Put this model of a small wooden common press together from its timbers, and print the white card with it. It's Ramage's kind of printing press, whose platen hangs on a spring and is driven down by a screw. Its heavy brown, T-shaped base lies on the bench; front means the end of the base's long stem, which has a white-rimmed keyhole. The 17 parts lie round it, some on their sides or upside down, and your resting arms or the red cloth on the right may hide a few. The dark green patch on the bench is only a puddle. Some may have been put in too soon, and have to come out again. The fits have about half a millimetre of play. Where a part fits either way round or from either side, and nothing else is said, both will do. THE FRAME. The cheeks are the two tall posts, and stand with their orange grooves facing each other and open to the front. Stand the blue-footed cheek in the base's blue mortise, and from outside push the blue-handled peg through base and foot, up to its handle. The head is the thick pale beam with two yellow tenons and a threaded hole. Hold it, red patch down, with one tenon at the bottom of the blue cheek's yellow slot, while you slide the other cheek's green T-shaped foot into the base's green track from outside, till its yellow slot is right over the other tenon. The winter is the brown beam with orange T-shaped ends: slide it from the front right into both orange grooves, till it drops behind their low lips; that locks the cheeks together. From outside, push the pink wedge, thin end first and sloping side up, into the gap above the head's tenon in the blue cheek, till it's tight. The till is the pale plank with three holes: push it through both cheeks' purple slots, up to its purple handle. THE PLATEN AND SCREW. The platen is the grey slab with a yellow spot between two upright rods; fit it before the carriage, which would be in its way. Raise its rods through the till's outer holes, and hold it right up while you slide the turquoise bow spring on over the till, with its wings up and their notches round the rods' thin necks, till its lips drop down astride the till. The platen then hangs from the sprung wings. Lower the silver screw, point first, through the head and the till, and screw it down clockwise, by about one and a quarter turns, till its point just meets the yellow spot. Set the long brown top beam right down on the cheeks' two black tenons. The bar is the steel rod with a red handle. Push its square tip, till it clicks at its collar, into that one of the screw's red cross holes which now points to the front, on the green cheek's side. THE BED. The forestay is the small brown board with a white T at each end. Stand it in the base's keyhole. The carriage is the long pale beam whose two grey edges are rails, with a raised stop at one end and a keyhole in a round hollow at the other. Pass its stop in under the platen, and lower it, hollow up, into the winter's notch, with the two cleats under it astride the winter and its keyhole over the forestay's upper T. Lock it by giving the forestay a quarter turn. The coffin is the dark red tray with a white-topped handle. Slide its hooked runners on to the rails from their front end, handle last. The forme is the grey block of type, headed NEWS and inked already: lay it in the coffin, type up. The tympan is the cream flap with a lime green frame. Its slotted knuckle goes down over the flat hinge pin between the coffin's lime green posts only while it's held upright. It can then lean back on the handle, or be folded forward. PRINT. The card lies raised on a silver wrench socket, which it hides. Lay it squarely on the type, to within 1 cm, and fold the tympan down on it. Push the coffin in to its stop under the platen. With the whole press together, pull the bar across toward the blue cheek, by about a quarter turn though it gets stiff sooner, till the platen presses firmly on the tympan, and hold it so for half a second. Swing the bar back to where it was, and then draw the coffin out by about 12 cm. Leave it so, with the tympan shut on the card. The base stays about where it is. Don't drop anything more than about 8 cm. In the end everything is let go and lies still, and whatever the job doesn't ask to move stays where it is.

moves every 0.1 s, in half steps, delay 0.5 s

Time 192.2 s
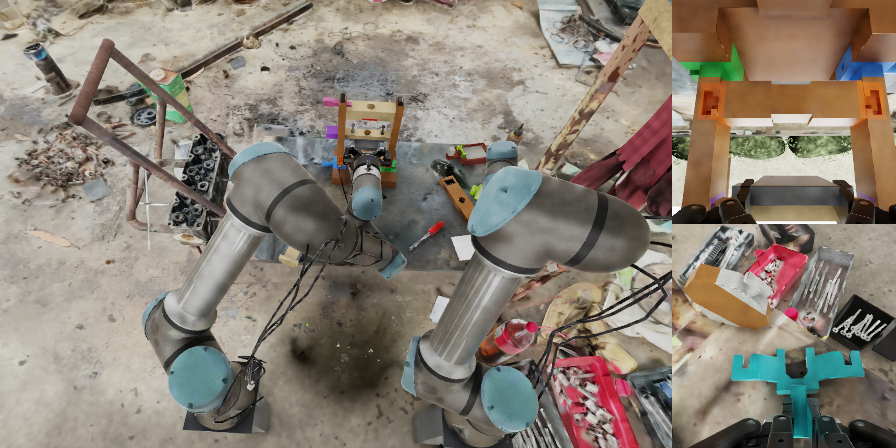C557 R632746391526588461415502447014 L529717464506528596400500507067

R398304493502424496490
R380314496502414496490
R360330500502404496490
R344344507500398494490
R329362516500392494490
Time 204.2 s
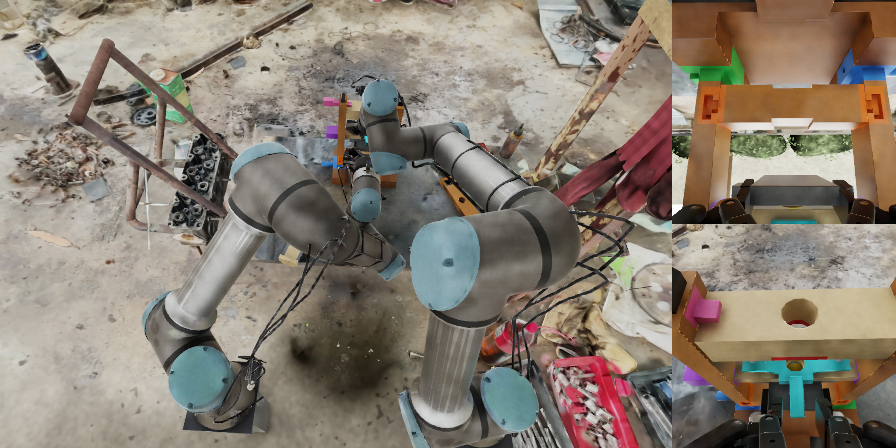C557 R528700456503586552600501491030 L529718464507527596400500508067

hold
L500498500
hold
L500498500500500500514
L500498500500500500514
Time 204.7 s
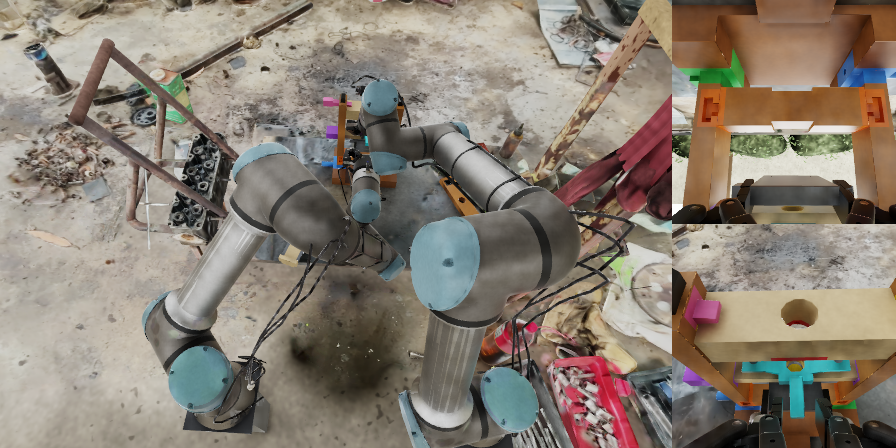C557 R528700456503586552600501491030 L529719464507527596400500508067

L500498500500500500514
L500498500500500500514
L500498500500500500514
hold
hold
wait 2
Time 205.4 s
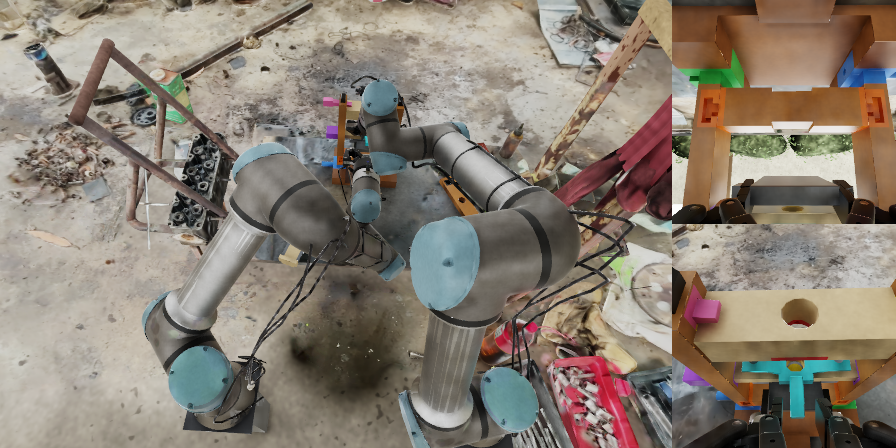C557 R528700456503586552600501491030 L529719464507527596400500508079

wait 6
L497492470
L495484438
L490474414
L487468400
L460462404492500500500
L432456413482500501500
L388446417458500504500
L354440419438502505500
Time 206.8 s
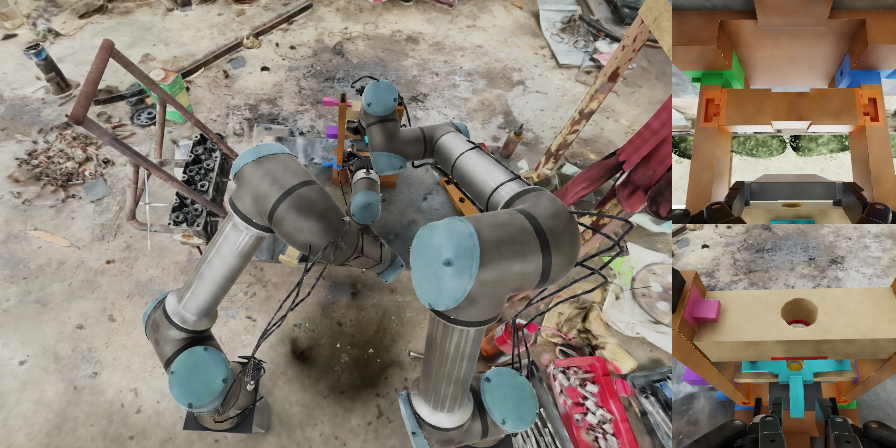C557 R528700456503586552600501491030 L529718460507528596400500508081

R501496488500500500512 L326434414420502508500
R505492476500500500512 L308432407410502508500
R512512451498488502512 L299430397406500508500
R517532429498474506512 L295426389404500508500
R523558397496454510507 L294422381404500508500
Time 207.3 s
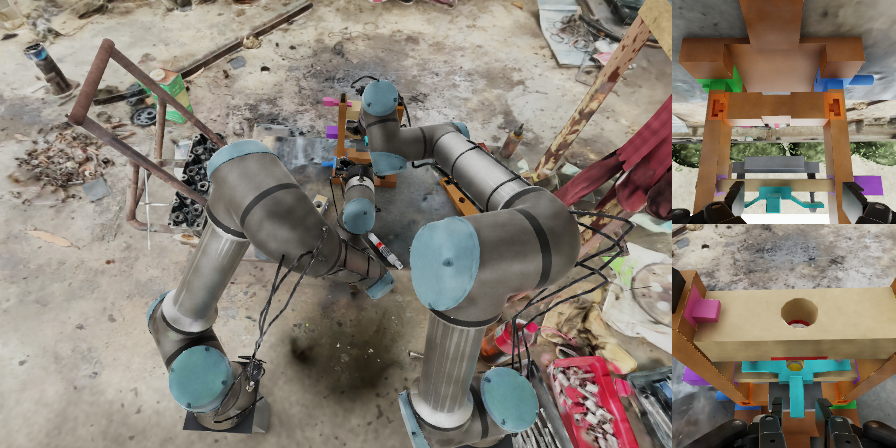C557 R528700456503586552600501491030 L520710447507537592400499508081

R528578369497436512500 L296414379406500508500
R533586344495426514500 L300410375408500508500
R534590326495420516500 L304406375412500508500
R538586316495422516500 L320408384430500505500
R539584310497426516500 L337410393448500502500
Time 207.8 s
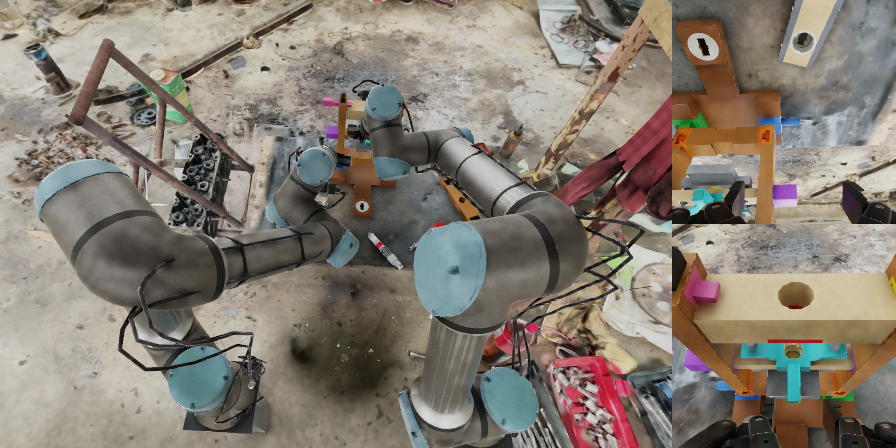C557 R529702450499586551600503498042 L491700434505576565400498510081

R543578306497436514500 L382432421468500501500
R545576304499444512500 L424454449482500501500
R549574306498460508500 L459474472492500500500
R553574305500474506500 L479486487
R556574321500484504500 L490492494
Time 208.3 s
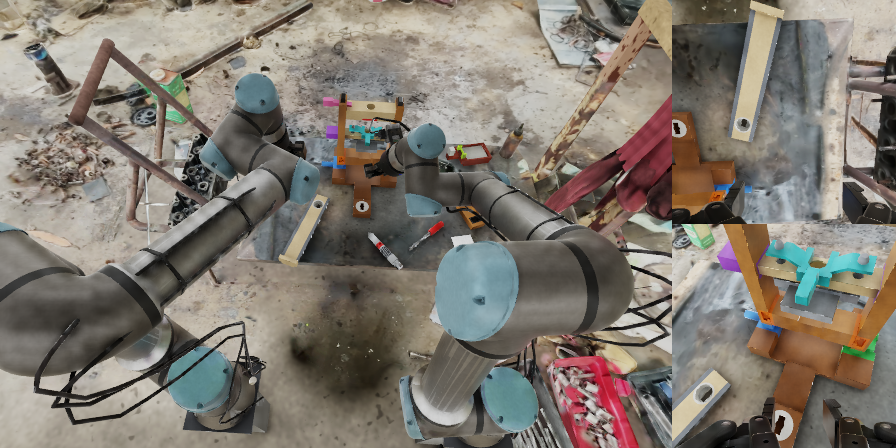C557 R535716425474587542593511536042 L462687416501596527401498511081

R557574335500492502500 L496496498
R546574372
R536574402
R523556439
R512538463
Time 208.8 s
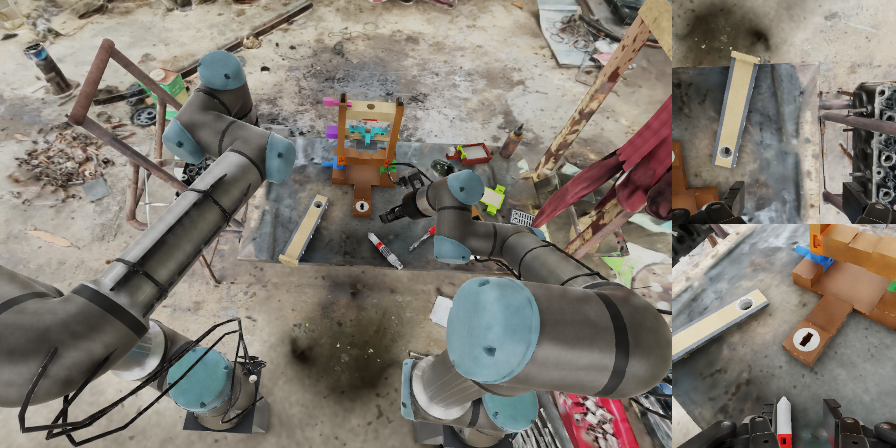C557 R543727396461586534581515556042 L453682410501598519401499511081

R507522480
R504510490
R502506496
R500502498
hold
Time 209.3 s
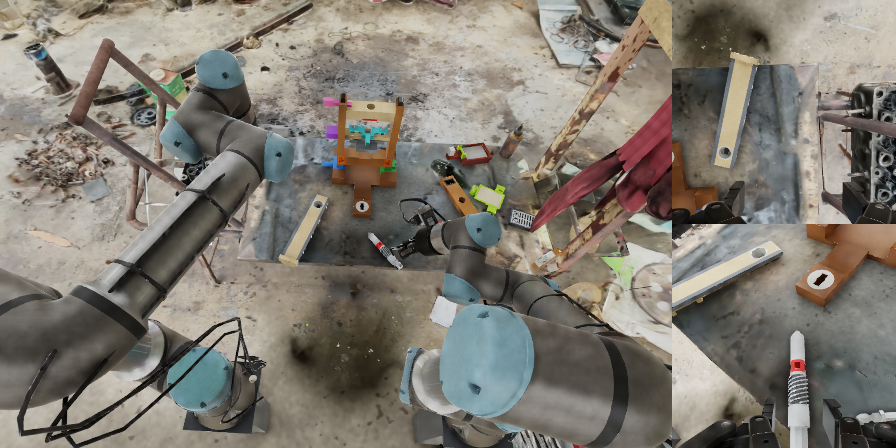C557 R549737380460585533580516558042 L453681410501598519401499511081

hold
hold
hold
R494522504
R490546506498502498500
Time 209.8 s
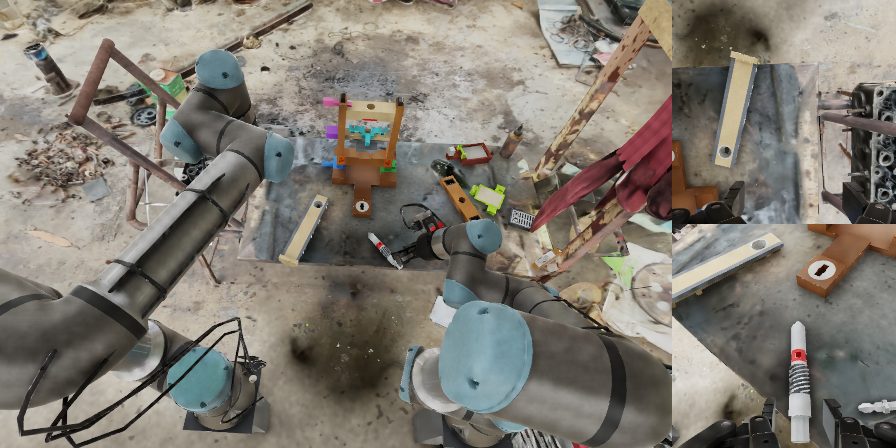C557 R549738379460585533580516558042 L453681410501598520401499511081

R486564509
R486576511
R488568509
R490560506
R492544504
R494532504
R496520502
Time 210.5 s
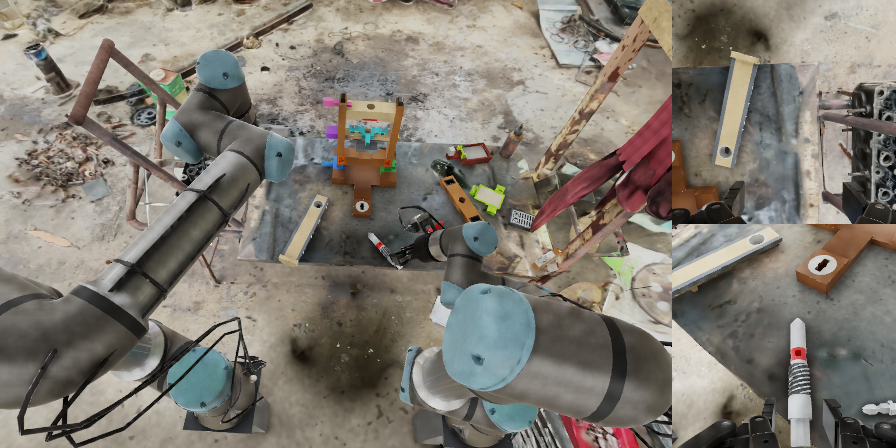C557 R548744380460586533581516557042 L453682410501598520401499511081

R498512502
R500506500500500500460
R500504500500500500460
R500502500500500500460
hold
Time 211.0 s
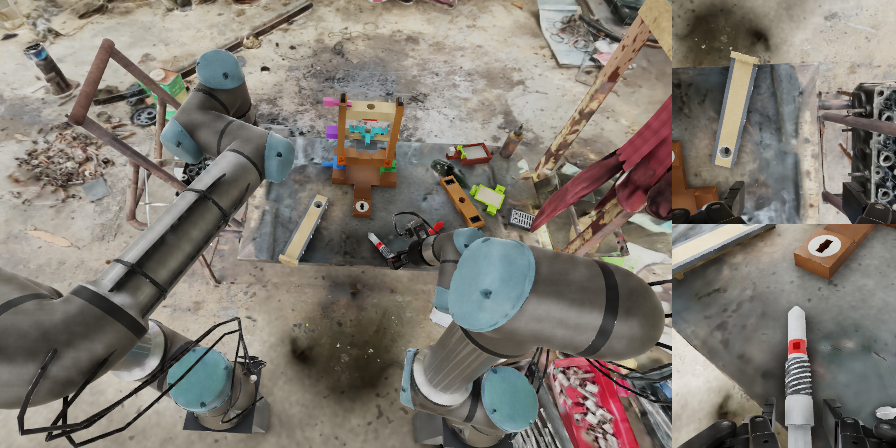C557 R547751381461586533581515557042 L453682410501598520401499511081

R500500500500498500466
R500500500500500500476
R500500500500500500476
R500500500500500500476
hold
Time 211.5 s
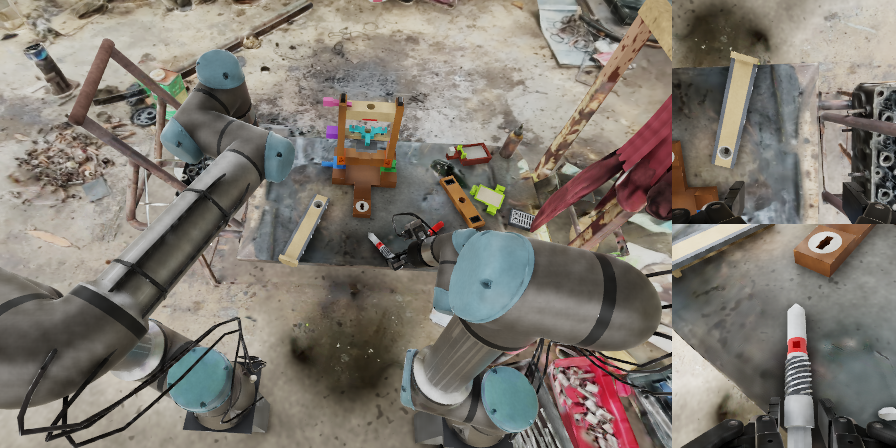C557 R547752381461586533581515557024 L453682410501598519401499511081

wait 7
R500468500498504502490
R500436502498508502490
R495404520492528510490
R492382538489546517490
R481360569483568525490
R474344593479586533490
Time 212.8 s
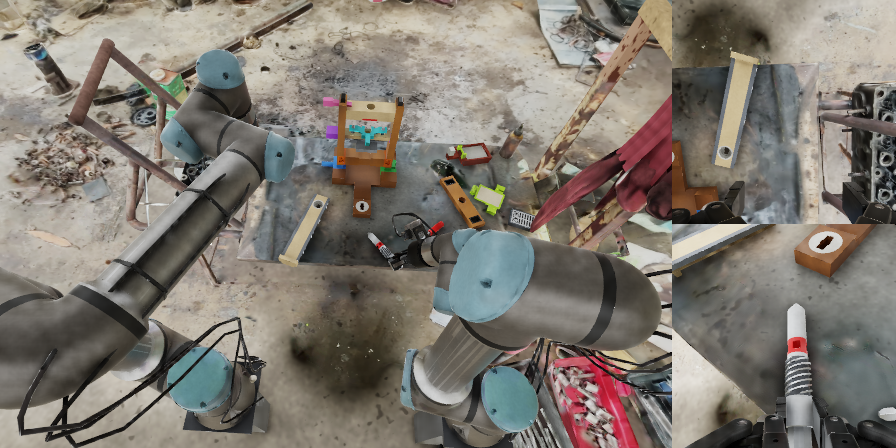C557 R547752381460586532581516557024 L453682410501598519401499511081

R467334616476598541490
R464326628474604545490
R462326636474606551490
R460326638474606553490
R462328638475604557490
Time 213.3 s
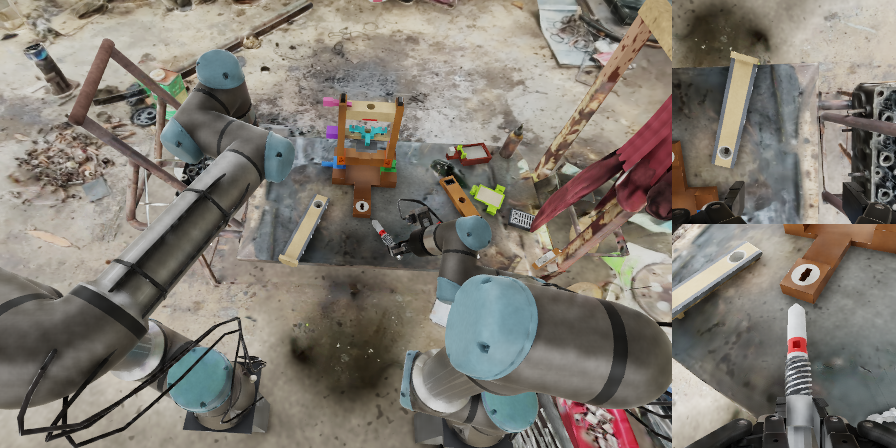C557 R546736386461585536589525537024 L453682410501598520401499511081

R462334636475604559490
R464338634477602563490
R464340630477602565490
R466344628477600569490
R468348624477598573490
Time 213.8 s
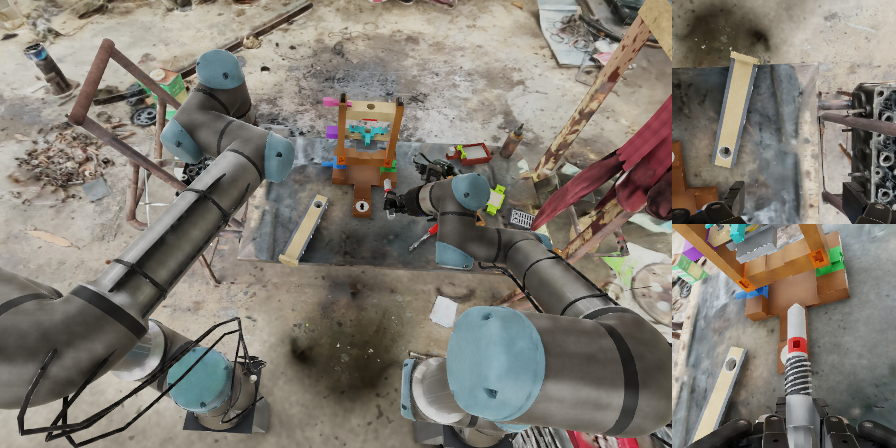C557 R540710406463581546585549482024 L453682410501598520401499511081

R469354620477594575490
R471358617478592579490
R475364613476590581490
R477368611476588583490
R479376609476584585490
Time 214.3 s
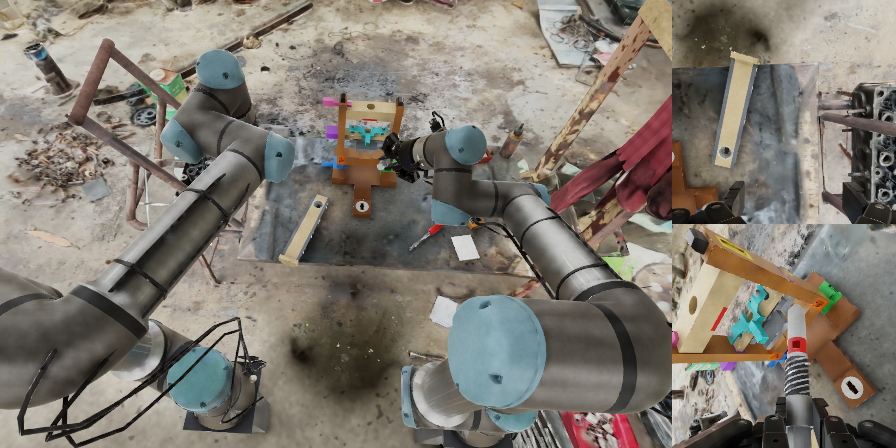C557 R535686426464575556543566438024 L453682410501598520401499511081

R481382607476582587490
R483394605476580591490
R485404605476578593490
R487426603476572593490
R491444601476568591490
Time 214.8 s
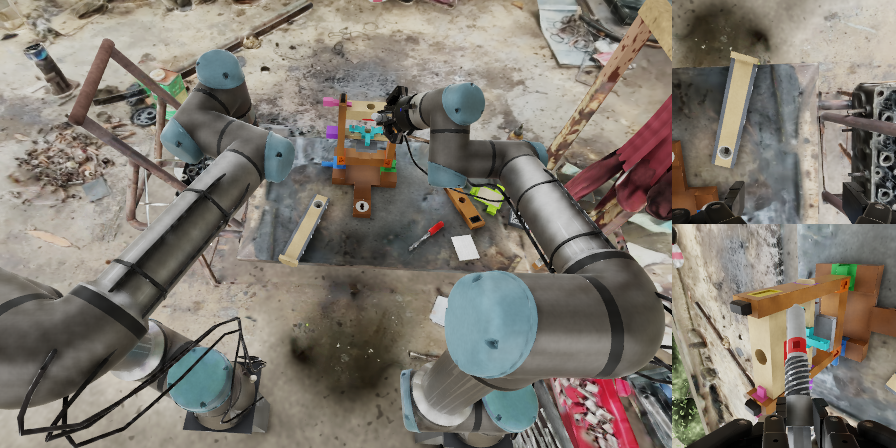C557 R532666444463567565480562424024 L453682410501598520401499511081

R492476588480558581490
R496500580481550573490
R499508556488534551490
R500510536491522532490
R499506520497512518490
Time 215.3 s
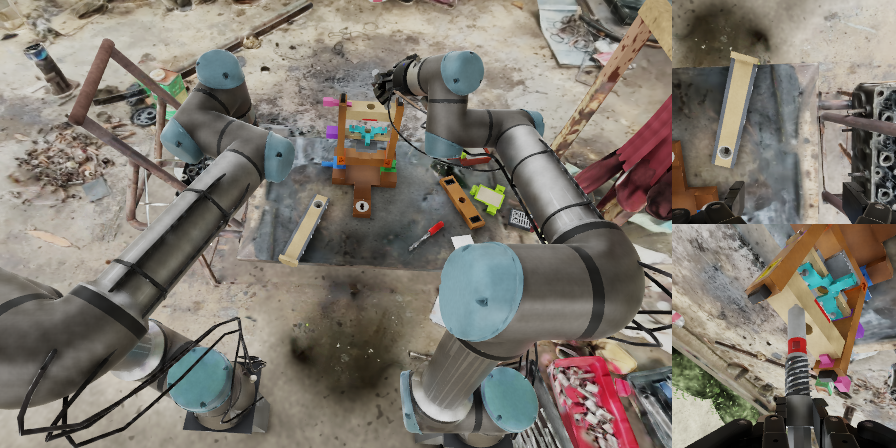C557 R530652460462558572428530438024 L453682410501598520401499511081

R500502510498506510490
R500500506
hold
hold
hold
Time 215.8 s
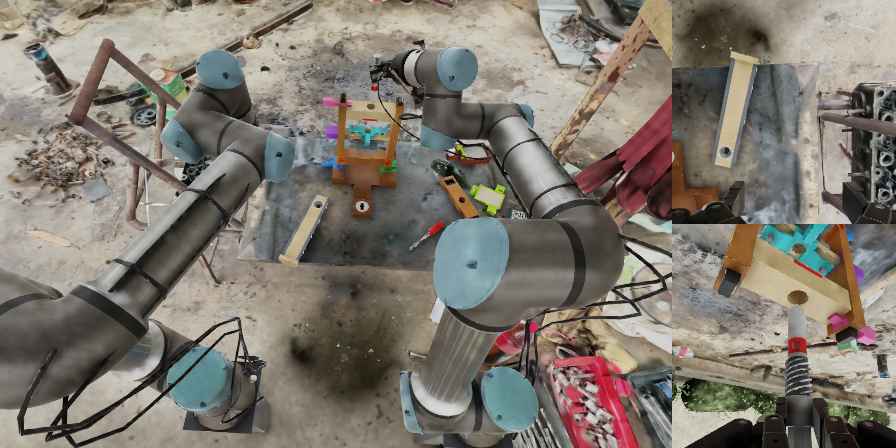C557 R529652469461552576412502453024 L453682410501598520401499511081

hold
hold
hold
R500508498500498498490
R500516498
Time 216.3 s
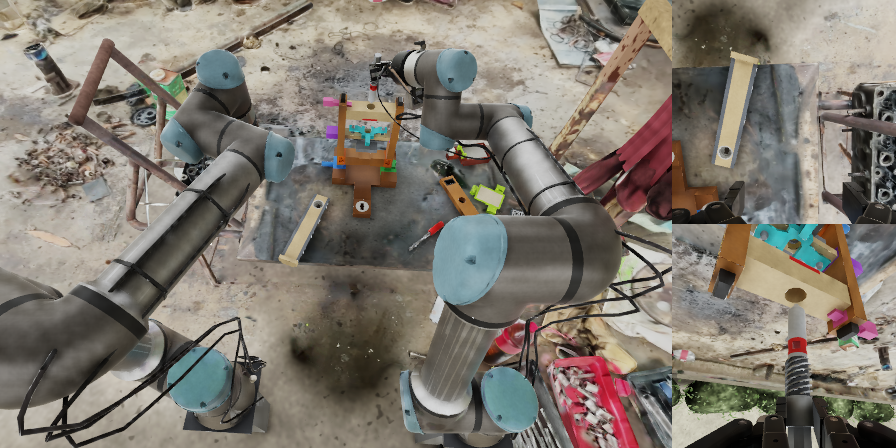C557 R529652470461551576411499454024 L453682410501598520401499511081

R500530500
R500544500
R500554500
R500560500
R500548500
R500534498
R500522498
R500512498
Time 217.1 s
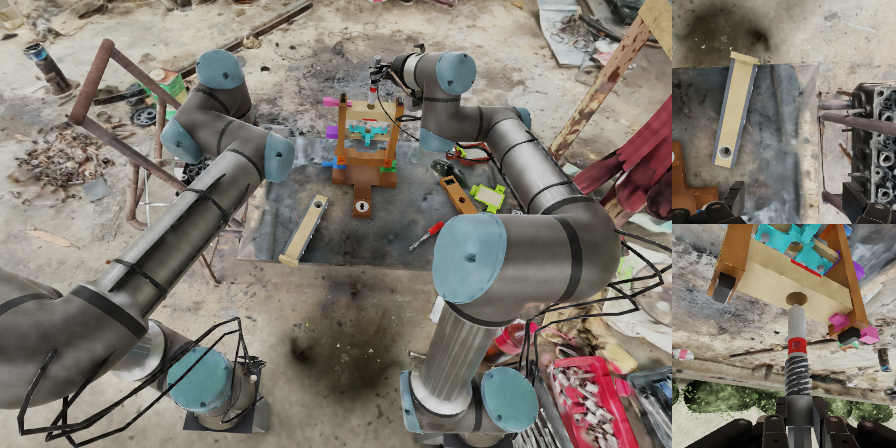C557 R529655470460551576411500454024 L453682410501598520401499511081

R500508500
R500506500
R500504500
hold
hold
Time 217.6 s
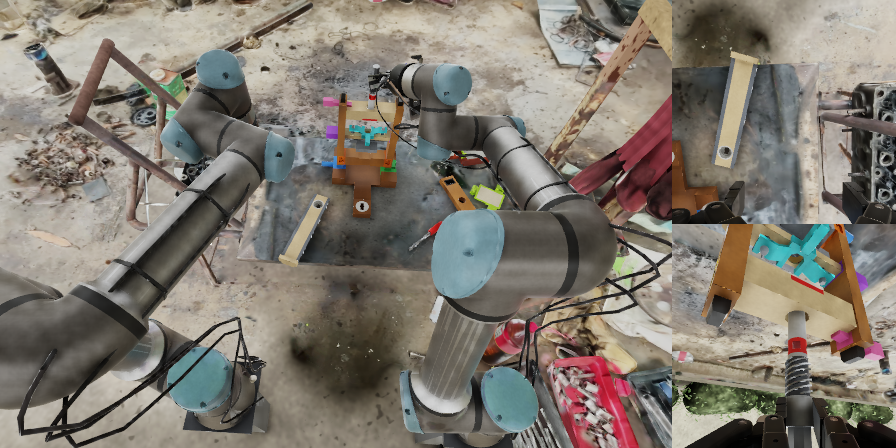C557 R529661470460551576411500454024 L453682410501598520401499511081

R500502500
R500504500
R500506500
R500506500
R500506500
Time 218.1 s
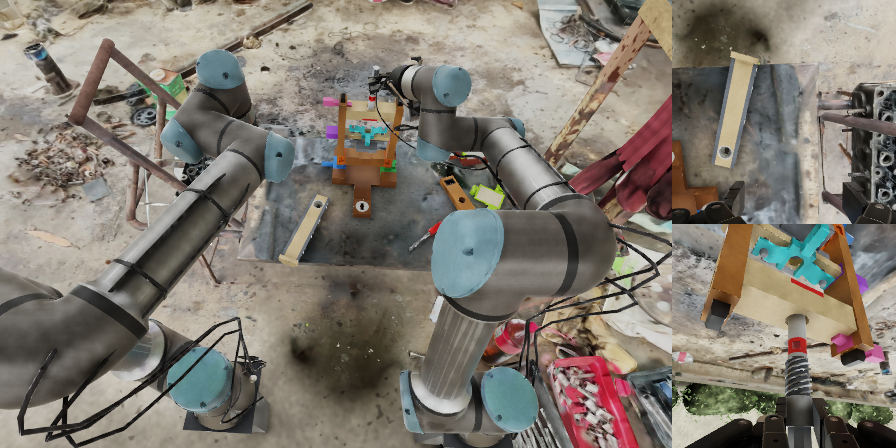C557 R529662470460552576411500454024 L453682410501598520401499511081

R500506500
R500506500
R500508500
R500508500
R500508500
R500508500
R500508500
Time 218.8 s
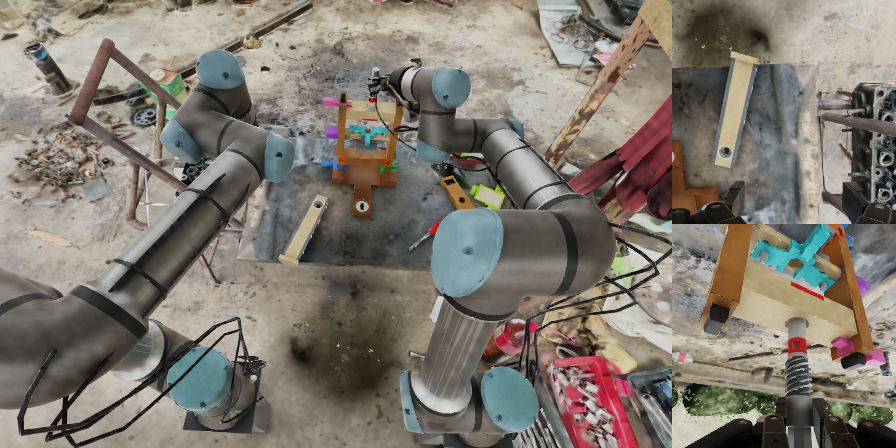C557 R529663470460552576411500454024 L453682410501598520401499511081

R500508500
R500506500
R500506500
R500506500
R500508500
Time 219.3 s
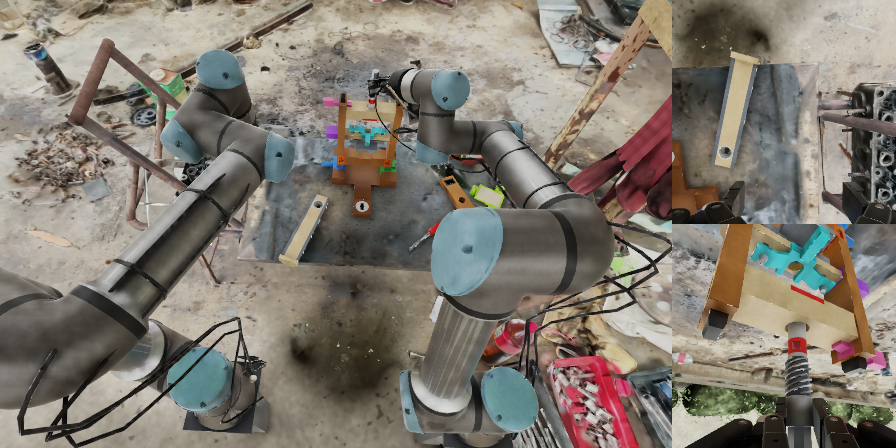C557 R529664470460552576411500454024 L453682410501598520401499511081

R500508500
R500506500
hold
hold
hold
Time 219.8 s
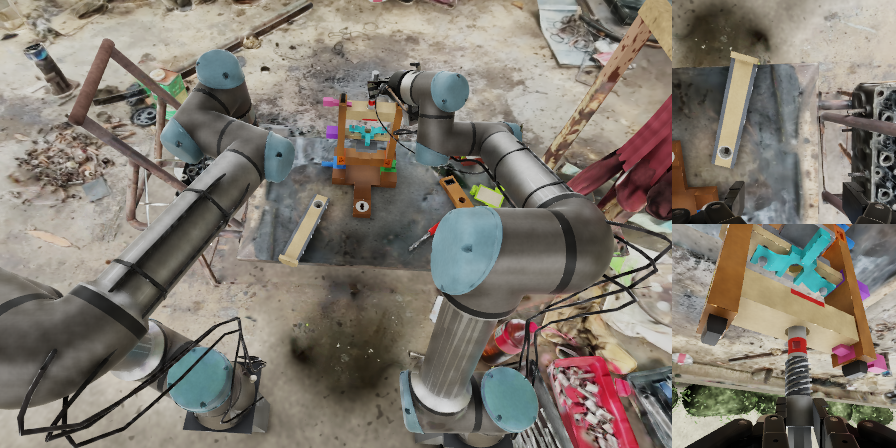C557 R529665470460552576411500454024 L453682410501598520401499511081

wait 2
R500510500
R500524500
R500534500
R500542500
R500534500
R500524500
R500514500
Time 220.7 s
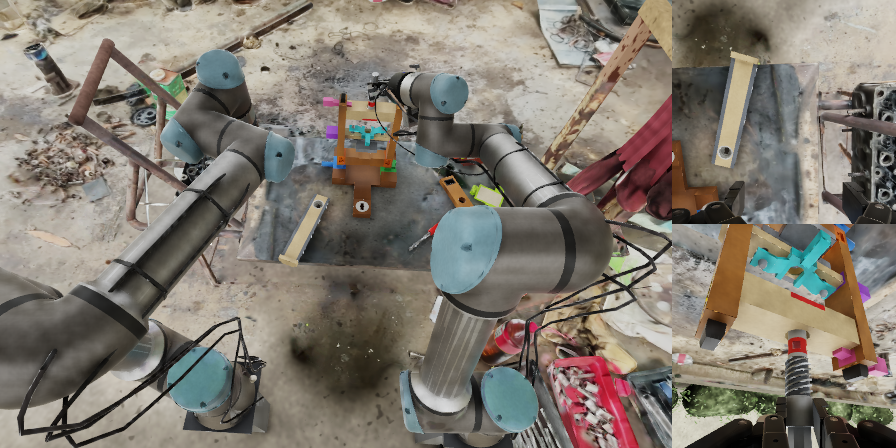C557 R529667470460551576411500454024 L453682410501598520401499511081

R500508500
hold
hold
hold
hold
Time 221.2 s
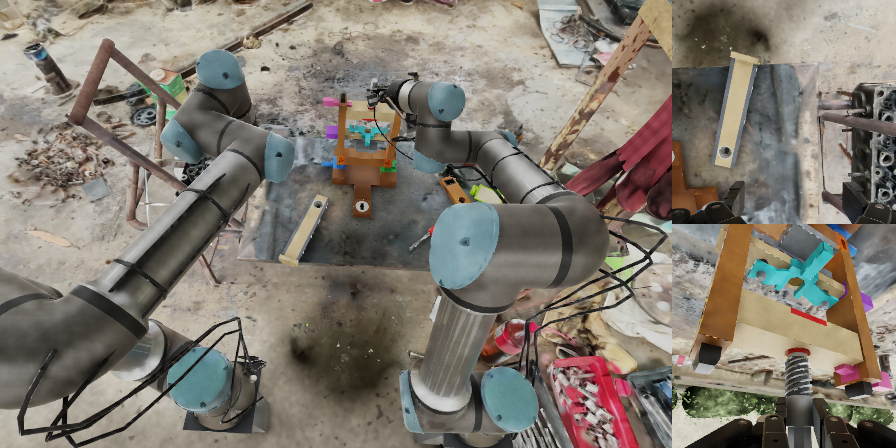C557 R529672470460551576411500454024 L453682410501598520401499511081

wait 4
R500496500
R500496500
hold
hold
R500500500
hold
R500504500
R500506500
R500508500
R500510500
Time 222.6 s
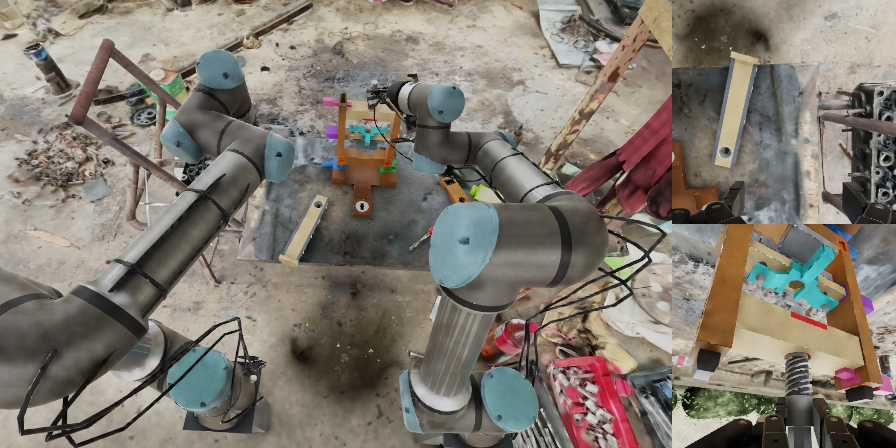C557 R529672470460551576411500454024 L453682410501598520401499511081

R500512500
R500514500
R500516500
R500516500
R500514500
R500512500
R500510500
R500510500
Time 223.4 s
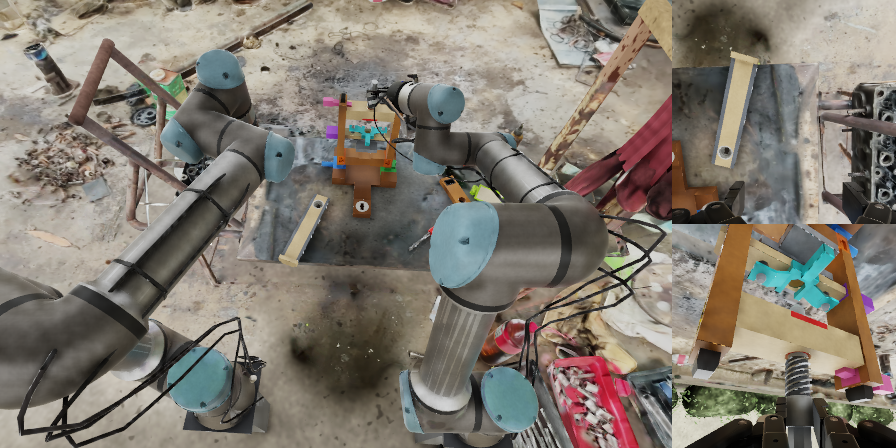C557 R529672470460551576411500454024 L453682410501598520401499511081

R500508500
R500508500
R500506500
hold
hold
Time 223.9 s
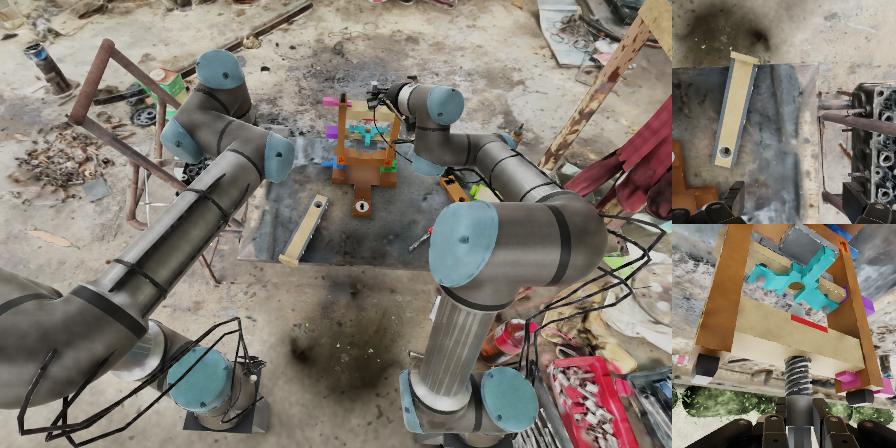C557 R529673470460551576411500454024 L453682410501598520401499511081

hold
hold
R500510500
R500522500
R500528500
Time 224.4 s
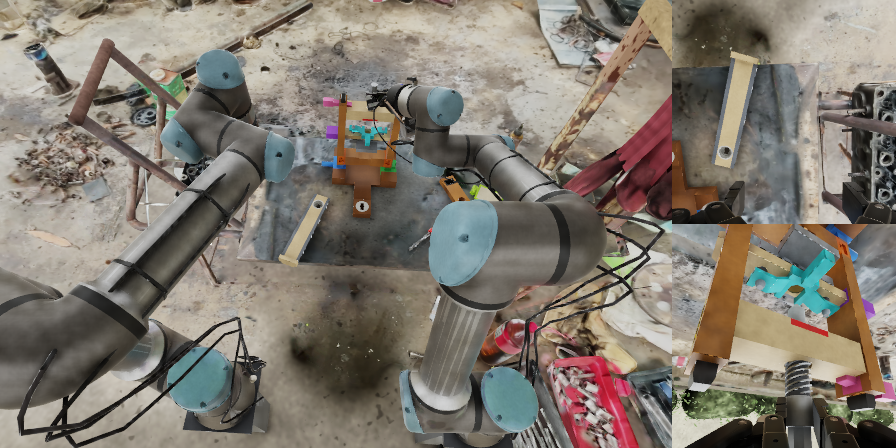C557 R529674470460552576411500454024 L453682410501598520401499511081

R500532500
R500528500
R500524500
R500516500
R500510500
R500504500
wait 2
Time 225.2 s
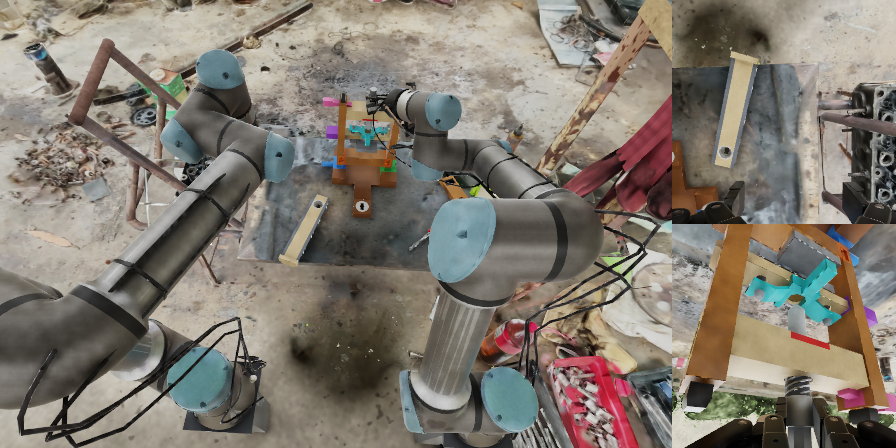C557 R529679470460552576411500454024 L453682410501598520401499511081

hold
hold
R500500500498500498516
R500500500498500498516
R500500500498500498516
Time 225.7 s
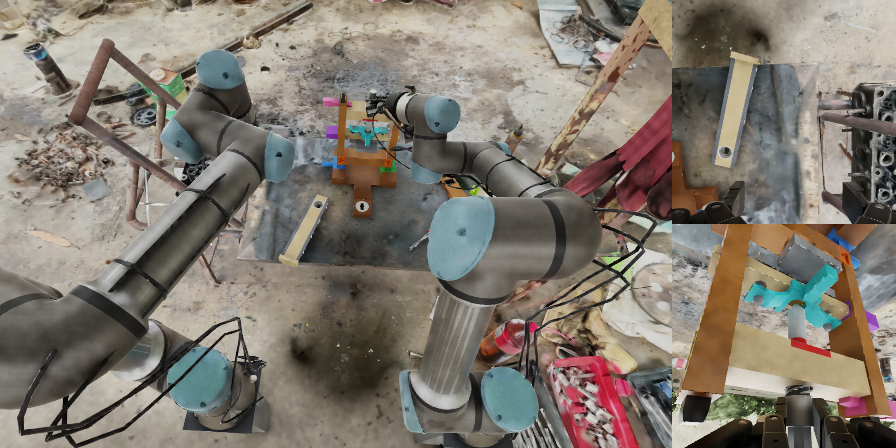C557 R529680470460551576411500454024 L453682410501598520401499511081

R500496500500500500516
R500496500500500500516
R500494500
R500496500
hold
hold
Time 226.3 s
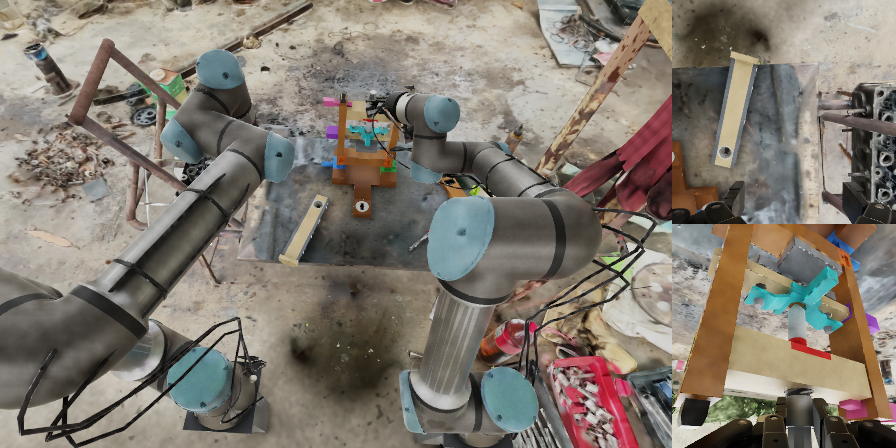C557 R529680470461553575411500454038 L453682410501598520401499511081

hold
hold
hold
hold
hold
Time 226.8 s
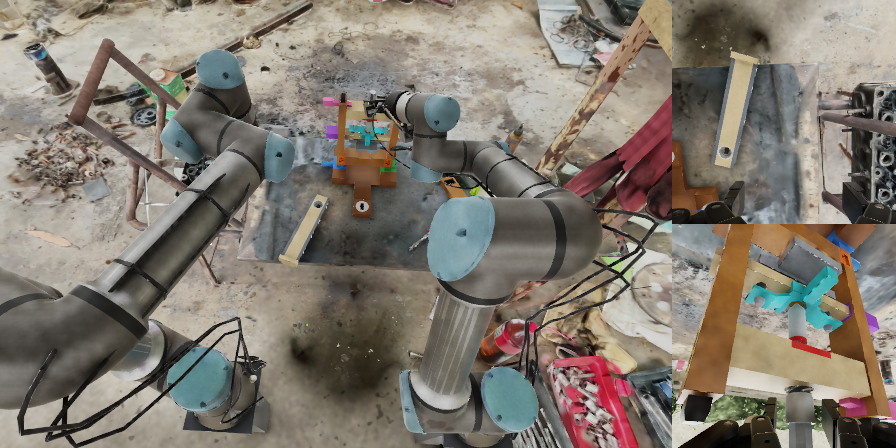C557 R529680470461552576411500454040 L453682410501598520401499511081

hold
R513484475
R526468451
R529460441502490496505
R529458439506482490505
R520460445511458479505
R510462453517438469505
R500466462520420459500
R495468468524406453500
R491470476528398449500
R491474482528392447500
R491478486530390447500
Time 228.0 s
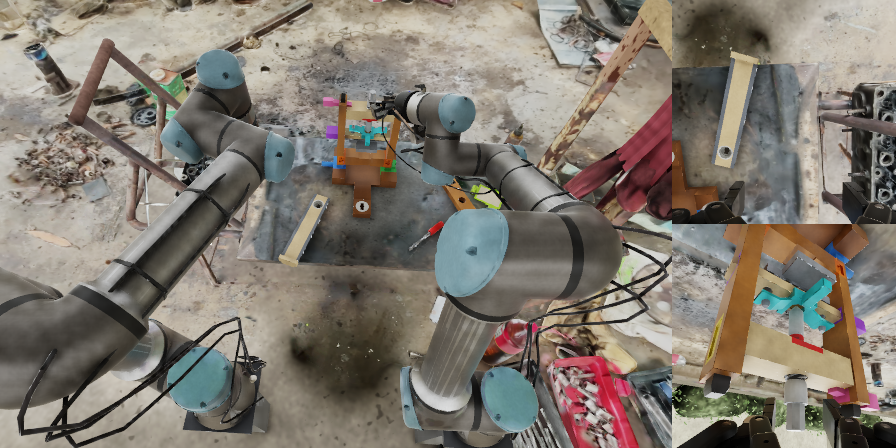C557 R533674461455552573417506444045 L453682410501598520401499511081

R492484490528388447500
R494492494528388447500
R494496496528388447500
R496500498528386447500
R496504498528386447500
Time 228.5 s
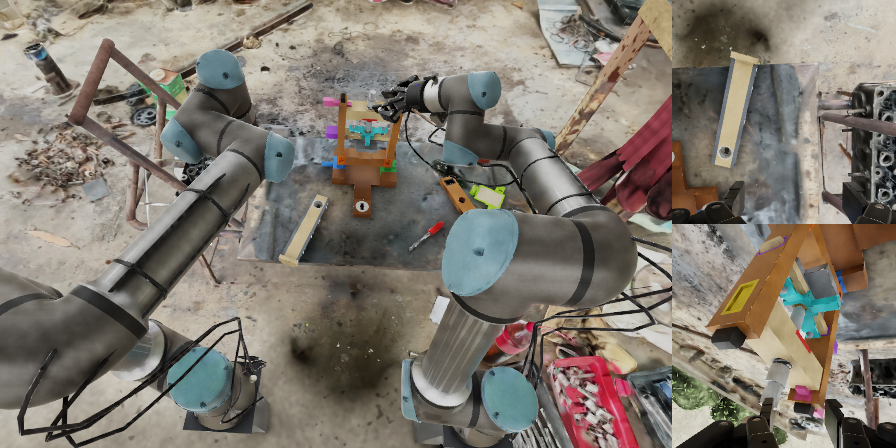C557 R532669458438559552460533414045 L453682410501598520401499511081

R496506500527386445500
R496506500525386445500
R498506502525386445500
R498506502525386445500
R498506504525388445500
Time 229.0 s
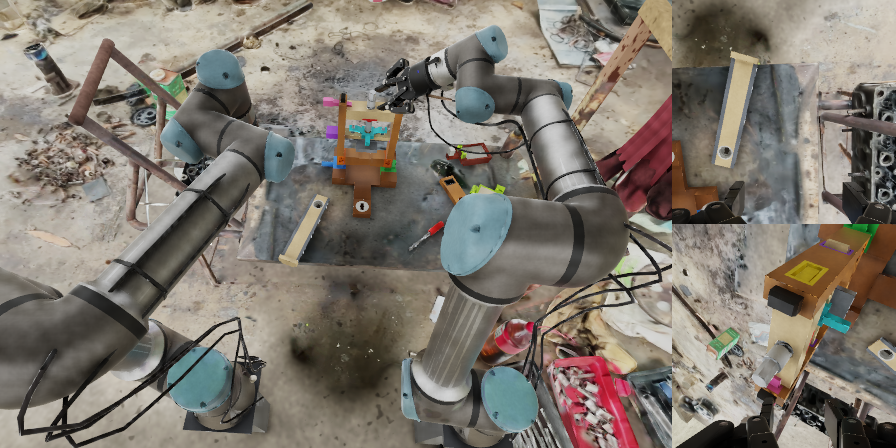C557 R531668458435573524523548415045 L453682410501598520401499511081

R496506506525388445500
R494506510525388445500
R493504512525388445500
R491504518525390445500
R489502521526394447500
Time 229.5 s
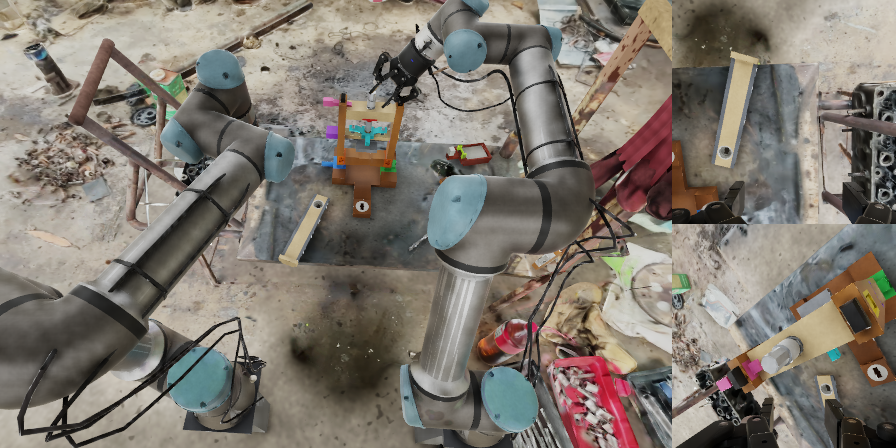C557 R531669458453588501578542453045 L453682410501598520401499511081

R489504525522408453500
R489506529518420459500
R493506522513444471500
R495506516507464482500
R496504510504480490500
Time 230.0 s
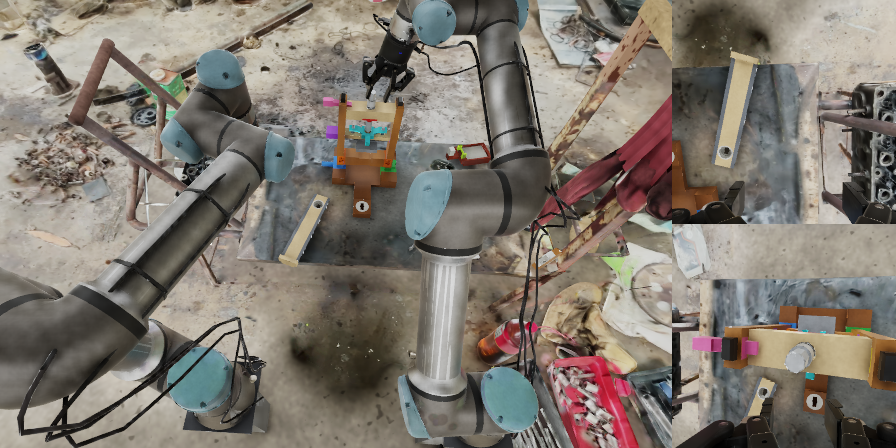C557 R530669460482598495598519511045 L453682410501598520401499511081

R498504506502490496500
R498504502
R498504500
hold
hold
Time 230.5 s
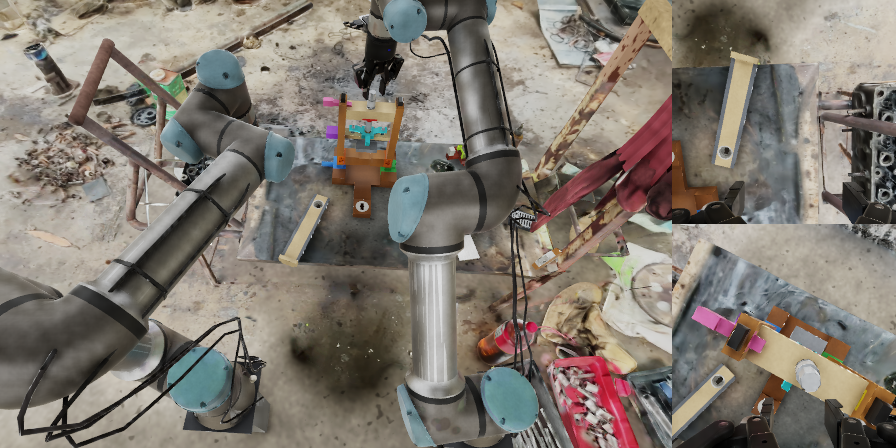C557 R529670464499600500590501543045 L453682410501598520401499511081

hold
hold
hold
hold
hold
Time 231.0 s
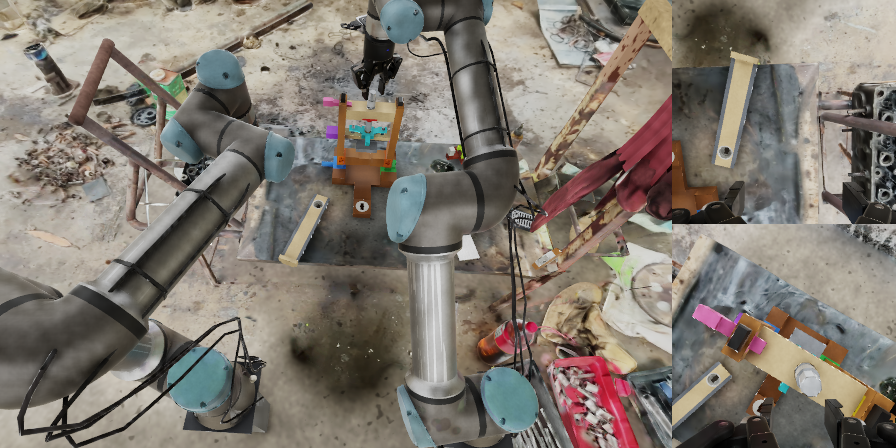C557 R529670464500600500589500545045 L453682410501598520401499511081

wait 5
R502510500500488500500
R502520500500476498500
R503530512500472498500
R503536524500472498500
R503534532500480500500
R504532538498486500500
R504526534498492500500
R503520526
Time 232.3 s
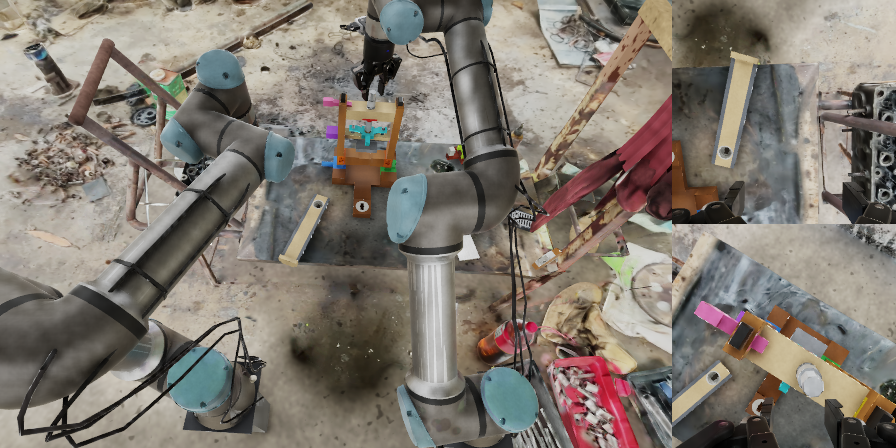C557 R529672464500600500587500549045 L453682410501598520401499511081

R503514516
R500512510
R500510506500500500460
R500508504500500500460
R500508502500500500460
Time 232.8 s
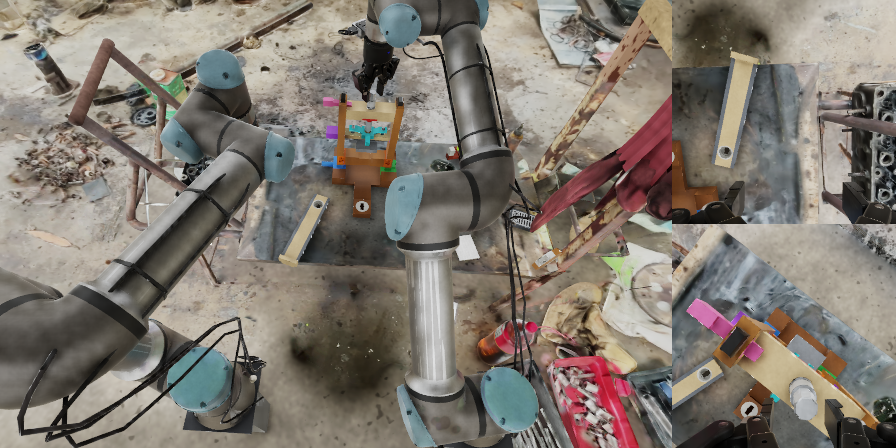C557 R529675468500600500582500557045 L453682410501598520401499511081

R500506502
R500502500500500500463
R500498500500500500479
R500496500500500500481
R500496500500500500481
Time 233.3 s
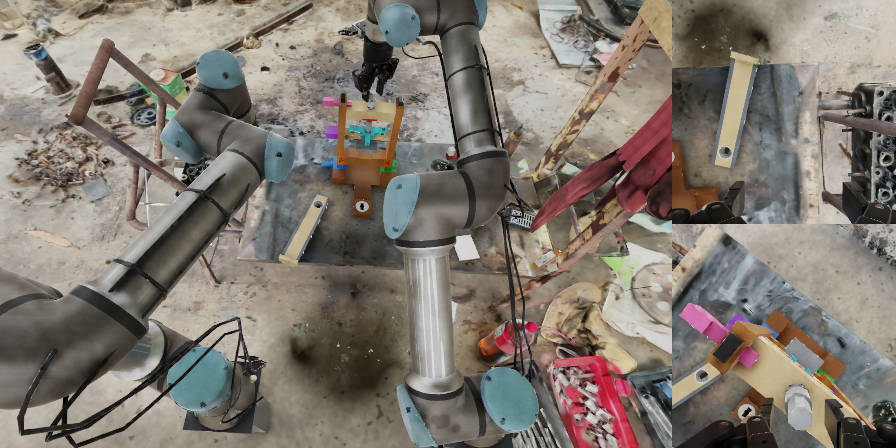C557 R529676469500600500582500557037 L453682410501598520401499511081

R500498500500500500481
hold
hold
hold
hold
